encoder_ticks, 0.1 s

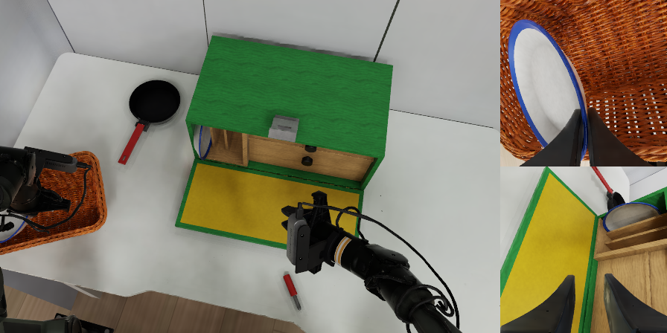R joints 22 86 -34 -71 -34 -16, 295 -68 171, 44 75 -50, 64 12 76, 24. L joints 22 86 -51 20 56 5, 224 455 124, -7 27 -96, 9 -96 -28, 3. Camera 12 -48 990, 42 8 -91, 20 -98 0
2297,3028,1663,1236,1660,1863,24,2303,3029,1472,2271,2682,2100,3

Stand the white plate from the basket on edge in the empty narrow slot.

2298,3026,1667,1227,1664,1876,23,2299,3007,1449,2257,2719,2119,0
